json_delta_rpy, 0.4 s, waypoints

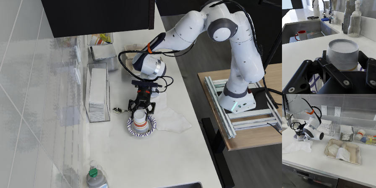R 577 161 263, 29 94 -19, 95 -31 -7, 70. Camera 651 839 1284, -8 -63 -77, -99 12 0

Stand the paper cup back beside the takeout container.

{"arm": {"position": {"x": -3.1, "y": 1.9, "z": -3.3}, "rotation": {"roll": -0.4, "pitch": 0.2, "yaw": 0.3}, "grip": 0.79}}
